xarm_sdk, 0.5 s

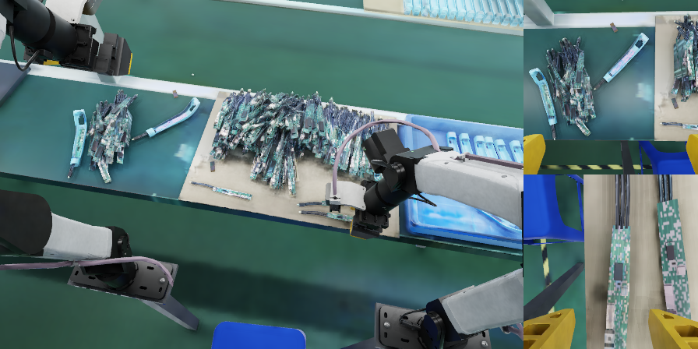R 210 -154 27, -2 25 -97, 100 2 -1, 48. L 275 363 329, 51 3 -86, 1 -100 -3, 94. Camera -122 -5 718, 50 10 -86, 18 -98 0
right.set_servo_cartesian([210.1, -153.9, 26.9, -179.4, -14.4, 91.2])
right.set_gripper_position(432)
left.set_servo_cartesian([275.0, 362.7, 328.6, -178.1, -30.5, -0.2])
left.set_gripper_position(850)

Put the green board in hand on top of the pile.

right.set_servo_cartesian([209.2, -155.0, 8.9, -179.2, -14.2, 90.7])
right.set_gripper_position(421)
